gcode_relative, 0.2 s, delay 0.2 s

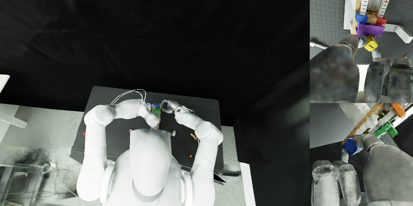R 559 -48 112, 4 70 -71, -100 7 2, 21, tips -40 -83 194, -39 -112 195, -21 -77 97, -3 -80 91, 17 -87 79. L 386 -5 141, 16 -25 -96, -52 -85 13, 17, tips -42 88 192, -40 111 192, -20 80 100, 0 82 92, 19 85 84. Camera 52 -12 1242, 43 2 -90, 10 -99 2

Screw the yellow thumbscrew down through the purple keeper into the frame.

T1 G91 G1 X0.0 Y0.0 Z0.0 A0.0 B0.0 C0.0 S0.0
T2 G91 G1 X0.3 Y-0.4 Z0.4 A0.0 B0.0 C0.0 S24.9
T2 M100 (thumb) -0.5 -1.2 0.6
T2 M100 (index) -0.3 1.0 0.4
